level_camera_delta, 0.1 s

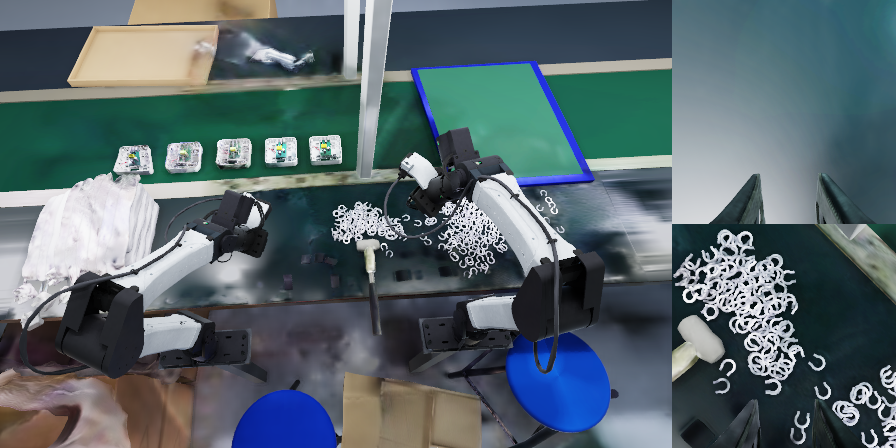R 178 757 459, -38 87 30, 63 1 78, 28. L -211 858 407, 16 89 42, 93 0 -37, 27. Camera 928, -1 89 46, 100 1 0

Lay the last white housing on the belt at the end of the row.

done
